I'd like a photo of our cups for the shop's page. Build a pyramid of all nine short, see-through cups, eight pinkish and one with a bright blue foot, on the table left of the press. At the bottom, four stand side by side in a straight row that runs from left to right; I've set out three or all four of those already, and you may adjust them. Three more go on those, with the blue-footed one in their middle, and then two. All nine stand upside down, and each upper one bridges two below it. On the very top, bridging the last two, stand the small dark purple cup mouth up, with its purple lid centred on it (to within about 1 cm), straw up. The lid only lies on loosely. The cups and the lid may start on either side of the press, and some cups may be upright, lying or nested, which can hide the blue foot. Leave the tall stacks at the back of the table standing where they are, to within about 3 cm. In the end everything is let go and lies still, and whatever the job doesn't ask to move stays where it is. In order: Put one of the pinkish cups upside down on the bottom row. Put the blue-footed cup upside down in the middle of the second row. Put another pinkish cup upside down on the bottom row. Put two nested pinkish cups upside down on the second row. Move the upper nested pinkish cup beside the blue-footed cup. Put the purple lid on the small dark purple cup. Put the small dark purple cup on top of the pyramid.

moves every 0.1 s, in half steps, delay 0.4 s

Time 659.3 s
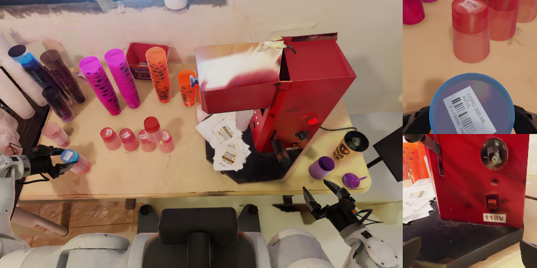C561 R595718319462527589592504538080e565692206 L370730348552571548568501427059e380664254

hold
hold
hold
L500486502
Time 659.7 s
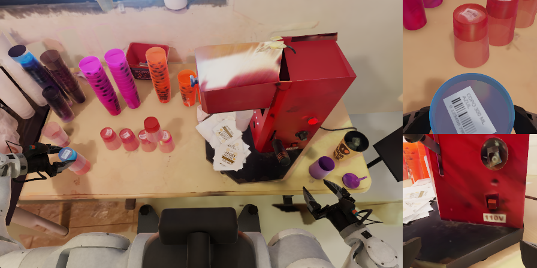C561 R595718319462527589592504538080e565692206 L370728348552571548568501426059e380661253

L500474502
L500448500
L500428498
L518410509
L539404520500502498490
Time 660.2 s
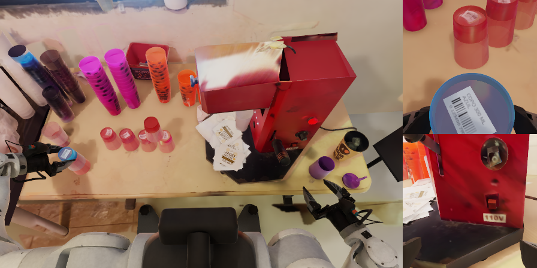C561 R595718319462527589592504538080e565692206 L370725348552571548568501427059e379659253

L578424538504502496490
L602450553506502498490
L622482551e498484508
L624500550504502498490
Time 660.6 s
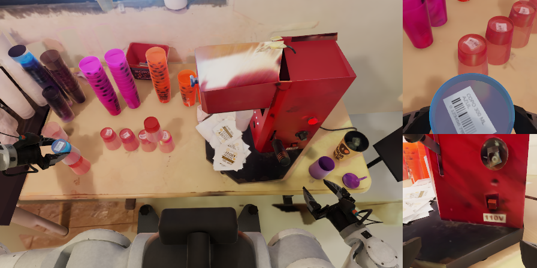C561 R595718319462527589592504538080e565692206 L374707351552570548568500427059e378653251

L626520544
L624528544e505346576
L605540533492502508490
L607552529490504508490
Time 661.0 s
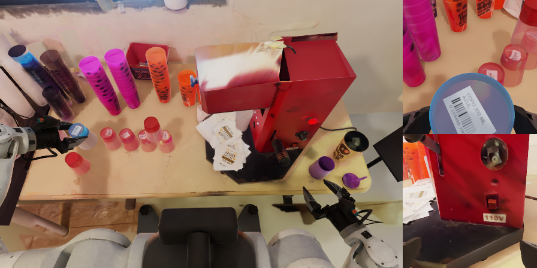C561 R595718319462527589592504538080e565692206 L396701362553567552569502427059e378646254

L589540524492504504490
L573528523494504502490
L543522518496502502490
L526518511496502502490
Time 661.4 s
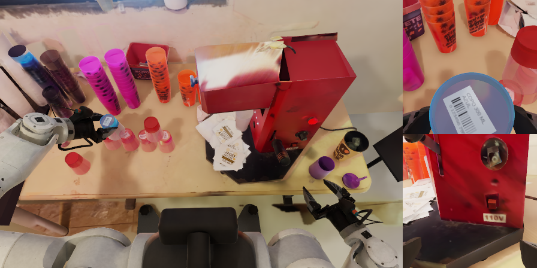C561 R595718319462527589592504538080e565692206 L416704371552568552569502428059e379628265

L508510506
L500502504
L496500504
hold
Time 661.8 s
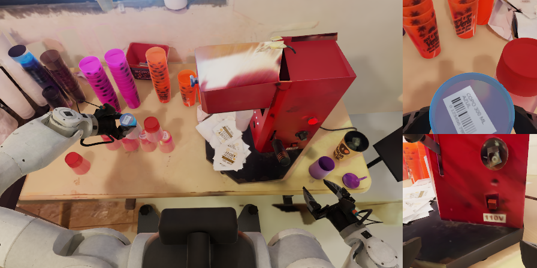C561 R595718319462527589592504538080e565692206 L429710376552570548568500427059e384623277

hold
hold
hold
hold
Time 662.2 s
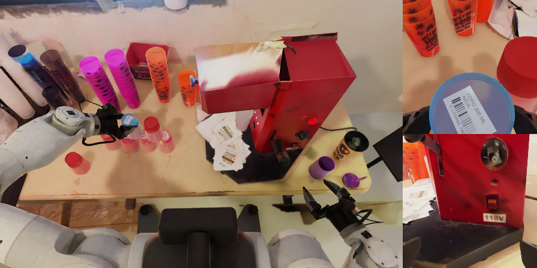C561 R595718319462527589592504538080e565692206 L429711376552571548568500427059e384623279

L498508498
L498516496
L496520494
L494522496
L494516498
L496512498
L498506500500500502514
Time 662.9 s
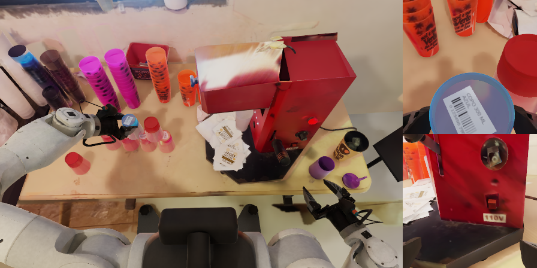C561 R595718319462527589592504538080e565692206 L429712376552571548568500426059e384623280

L498504500500500502511
L498502500500500500507
hold
hold
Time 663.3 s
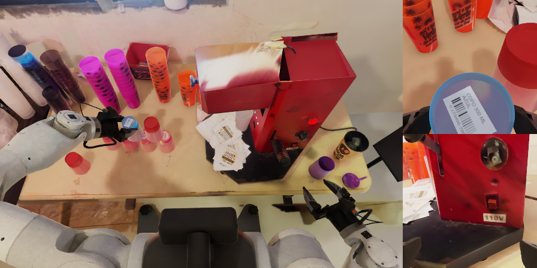C561 R595718319462527589592504538080e565692206 L429715376552571548568500427060e384624280

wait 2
L494492494
L487484487
L475464475
L465448466
L437462465513498483507
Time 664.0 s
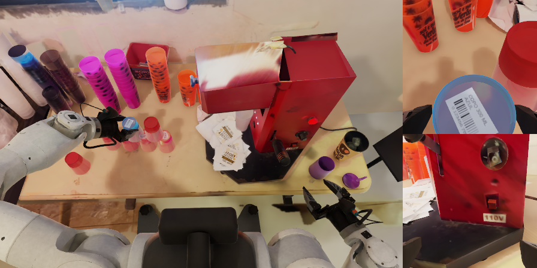C561 R595718319462527589592504538080e565692206 L428715375552571548568500427068e384624279

L413486466525496467507
L384520459525486467508
L380524459525482471505
L380524459523476477500
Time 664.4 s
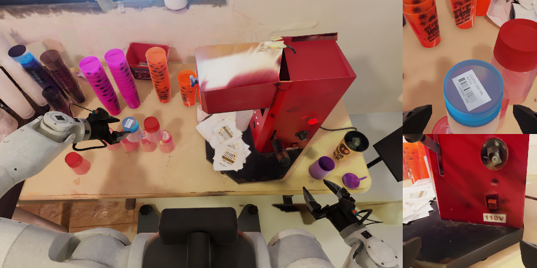C561 R595718319462527589592504538080e565692206 L422708370554569548567500426070e381628268

L376530452521476487500
L379542441518474493500
L381550437516470497500
L395558431516470499500
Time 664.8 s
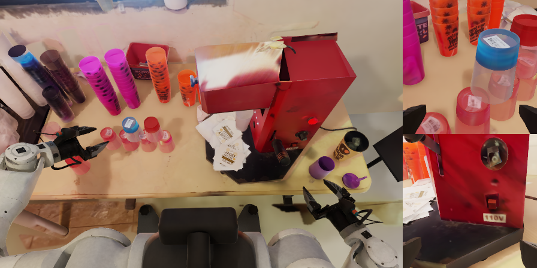C561 R595718319462527589592504538080e565692206 L397712360561545565574499432079e379656246

L405564430516470499500
L436568443516476491500
L462566458517482483500e538572510
L487546487513490485500
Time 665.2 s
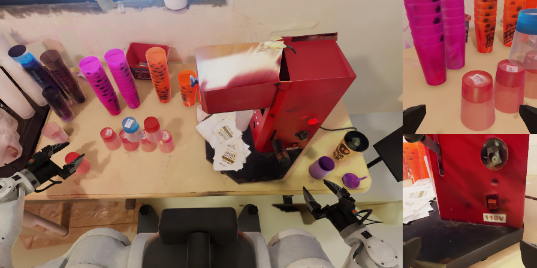C561 R595718319462527589592504538080e565692206 L374721347548533581585505448079e384669236

L498526508509494488500
L503506512506498494500
L502502504
hold
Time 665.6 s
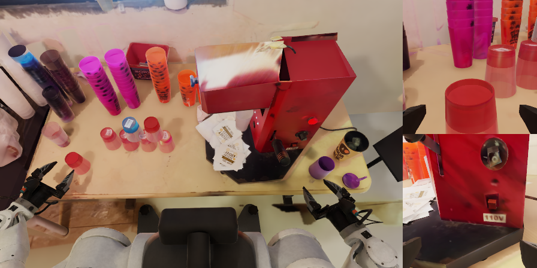C561 R595718319462527589592504538080e565692206 L365734338539521590592502460079e390678234

hold
hold
L502502510
L505506516
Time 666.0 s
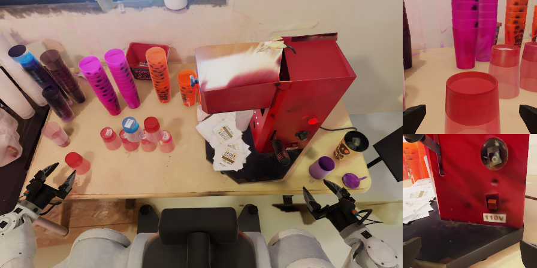C561 R595718319462527589592504538080e565692206 L365735339539518590592501461079e392682237

L513510531
L518512541
L518510543
L516510537
L511506527
L507504516
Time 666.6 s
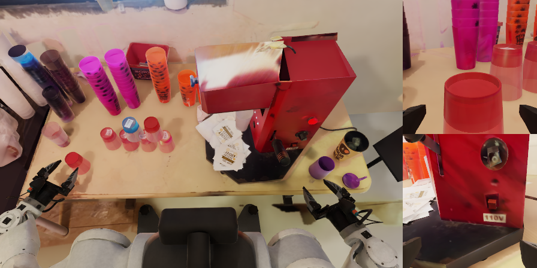C561 R595718319462527589592504538080e565692206 L367737344539517591592501461079e392684239

L502504508500500500467
L502504504498500500467
L502500502498500500480
L502500502500500500489
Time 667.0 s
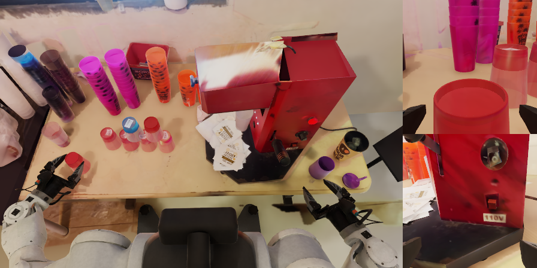C561 R595718319462527589592504538080e565692206 L370738350539517591592501460079e393686243

L500500500500500500489
L500500500500500500489
hold
hold
